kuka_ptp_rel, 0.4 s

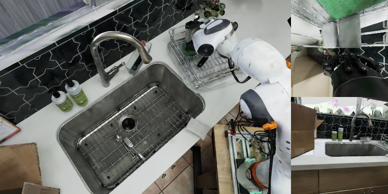R joints -36 34 -38 -91 -100 169 128, 331 -772 403, 1 -93 -36, 100 1 2, 5. Camera 549 121 1151, 3 -46 -89, -100 -8 1

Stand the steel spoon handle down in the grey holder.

PTP_REL {A1 -0.03, A2 0.06, A3 -0.10, A4 0.10, A5 -0.46, A6 0.38, A7 0.36}
GRIP(25.7)
